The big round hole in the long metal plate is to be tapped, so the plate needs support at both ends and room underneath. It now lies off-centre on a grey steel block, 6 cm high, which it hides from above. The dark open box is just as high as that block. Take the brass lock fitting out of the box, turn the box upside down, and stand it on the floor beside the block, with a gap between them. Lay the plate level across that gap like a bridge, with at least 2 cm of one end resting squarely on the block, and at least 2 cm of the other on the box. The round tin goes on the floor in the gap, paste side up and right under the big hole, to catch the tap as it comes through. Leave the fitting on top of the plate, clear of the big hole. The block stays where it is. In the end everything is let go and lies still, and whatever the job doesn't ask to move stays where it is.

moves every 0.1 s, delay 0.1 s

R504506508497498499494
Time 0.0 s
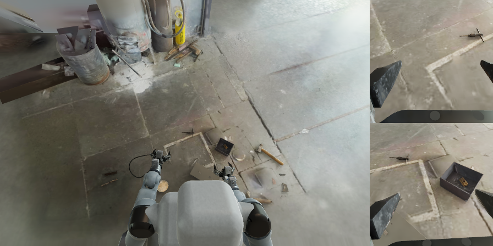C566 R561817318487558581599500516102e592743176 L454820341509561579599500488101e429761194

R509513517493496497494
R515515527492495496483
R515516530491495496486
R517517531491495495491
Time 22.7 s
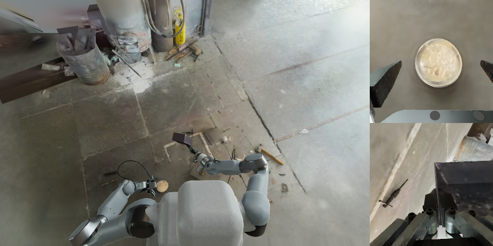C566 R496841359436533569444418488004e599744298 L449857279560579512520500402101e385732210

R487503500512490491498
R486503499513490491498
R485502500514489490498
R485502501514489490498e492504501
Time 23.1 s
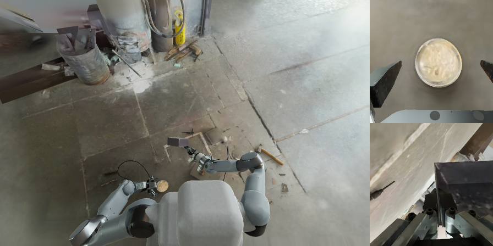C566 R489842357429530564438431464004e594745300 L449857279560579512520500402101e385732210

R486501501513489491498e494505499
R488502502512491491498
R486503500513490491498
R484501500514488491498e490502503
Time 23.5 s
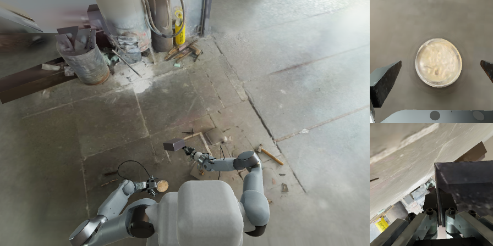C566 R483843357423529557437449442004e590745302 L449857279560579512520500402101e385732210

R488504502513489491498
R490506503512491491498
R489508501513489491498
R489508501514489491498e491508496
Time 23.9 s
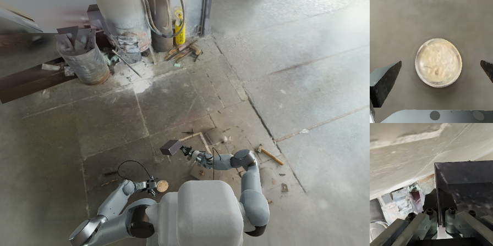C566 R477845356418530549443469424004e585745303 L449857279560579512520500402101e385732210

R492511503514489491498e494511492
R494513505512491492498
R494516503512491492498
R493516501511491492498
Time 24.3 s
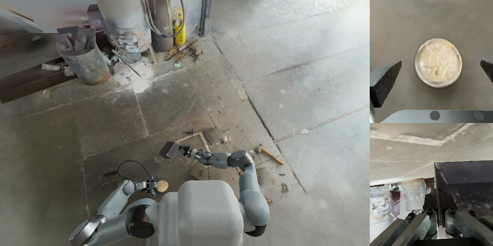C566 R474850356415533541455493411004e580748302 L449857279560579512520500402101e385732210

R496518500507495496498e491517486
R499517498e496522479
R502516499
R499512499
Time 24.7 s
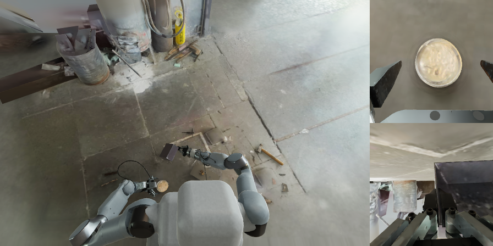C566 R473857356414535538459500409004e576753298 L449857279560579512520500402101e385732210

R498508500
R500504500e503510488
R500504500e504511486
R501505502
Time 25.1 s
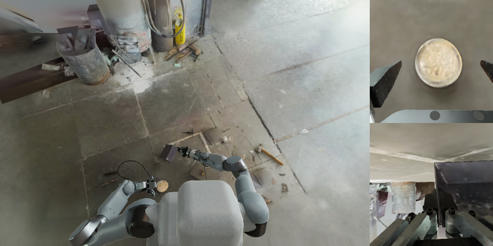C566 R472860355414534538460500409004e574757295 L449857279560579512520500402101e385732210

R501507501
R499507500
R499504500
Re502506492
